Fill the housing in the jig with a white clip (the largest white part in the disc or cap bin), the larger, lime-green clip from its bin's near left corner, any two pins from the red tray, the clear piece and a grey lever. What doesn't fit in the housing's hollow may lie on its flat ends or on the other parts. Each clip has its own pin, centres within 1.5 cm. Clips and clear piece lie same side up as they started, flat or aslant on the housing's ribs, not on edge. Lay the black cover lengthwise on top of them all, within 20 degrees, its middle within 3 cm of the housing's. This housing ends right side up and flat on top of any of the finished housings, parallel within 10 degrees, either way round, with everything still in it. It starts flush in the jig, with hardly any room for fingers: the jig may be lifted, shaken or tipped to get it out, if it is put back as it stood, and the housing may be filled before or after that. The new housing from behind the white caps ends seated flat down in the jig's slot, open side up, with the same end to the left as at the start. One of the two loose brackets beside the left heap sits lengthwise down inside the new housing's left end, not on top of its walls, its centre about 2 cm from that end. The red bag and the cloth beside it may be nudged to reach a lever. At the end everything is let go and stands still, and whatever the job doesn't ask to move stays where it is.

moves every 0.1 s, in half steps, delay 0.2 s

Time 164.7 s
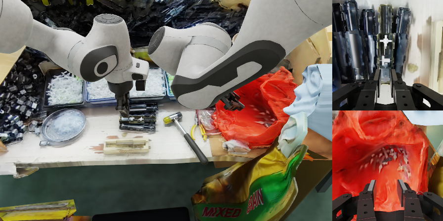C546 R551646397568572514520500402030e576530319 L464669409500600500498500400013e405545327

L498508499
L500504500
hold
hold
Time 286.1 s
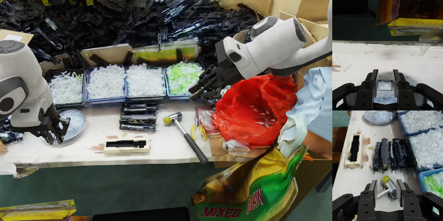C546 R518648408423564500500500600028e622557364 L416667378500600502400500494020e383522303

L597486505
L594492506
L599494506493502501490
L600494507493502501490
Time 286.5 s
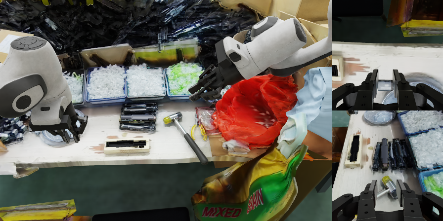C546 R518648408423564500500500600028e622557364 L430664378501600503400501494020e387523303

L598494508495502502490
L592504510
L581512511
L569518512
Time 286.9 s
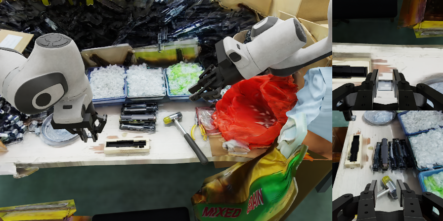C546 R518648408423564500500500600028e622557364 L443663378501600502400501495020e390525306

L558520513495500502490
L544518514495500502490
L528518511
L515520509
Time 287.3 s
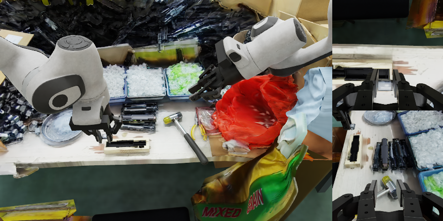C546 R518648408423564500500500600028e622557364 L453665378501600502400501496020e393527310

L507520508
L505520509
L507518508
L509518509
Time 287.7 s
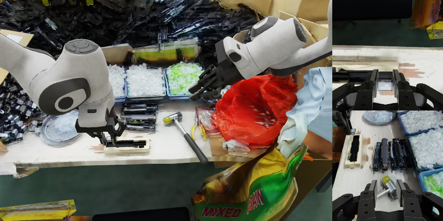C546 R518648408423564500500500600028e622557364 L455668378501600501400501496020e394529314

L511514510
L511510510
L511504510
L512502512
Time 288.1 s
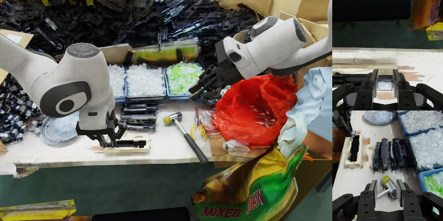C546 R518648408423564500500500600028e622557364 L454671378500600500400500496020e394531315

L512500512
L512500512
L509500509
L506502505
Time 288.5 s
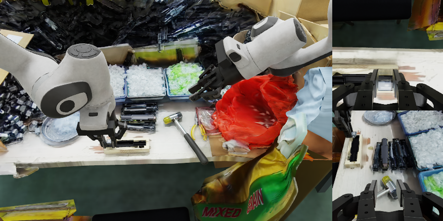C546 R518648408423564500500500600028e622557364 L455671378500600500400500496020e394531316

hold
hold
hold
L496498498
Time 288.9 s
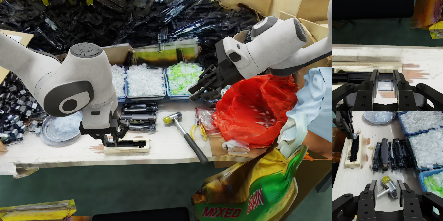C546 R518648408423564500500500600028e622557364 L456671379501600500400501496020e395532316

L496496498
L496496498
L496496498
L496496498
L498496499
hold
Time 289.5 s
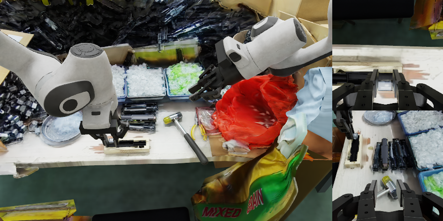C546 R518648408423564500500500600028e622557364 L456672379500600500400500496020e395532317

L500500500
L500504500
L500506500
L501510498
L501512498
L501516498
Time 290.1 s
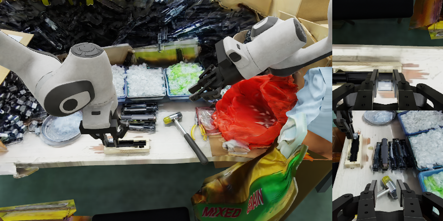C546 R518648408423564500500500600028e622557364 L456672379500600500400500496020e395532317

L502518496498498499490
L500520496
L502516496
L503514499
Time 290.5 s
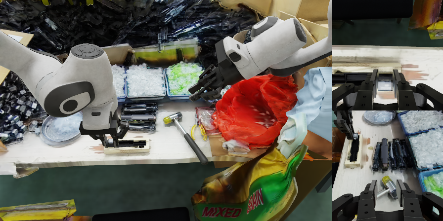C546 R518648408423564500500500600028e622557364 L456672379499600500400499496020e395532317

L503510499
L504508500
L504508500
L504508500
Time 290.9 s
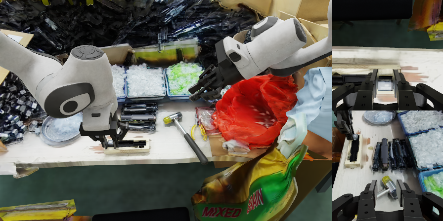C546 R518648408423564500500500600028e622557364 L455673379499600499400499495020e395533318

L504508500
L504506502
L504504502
L503502503
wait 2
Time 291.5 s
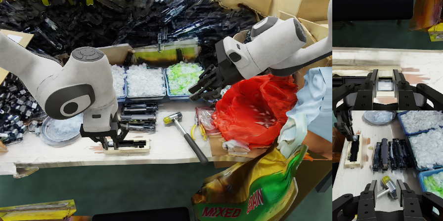C546 R518648408423564500500500600028e622557364 L455674379500600499400500495020e395533318

hold
hold
L500500500500500500514
L500500500500500500509
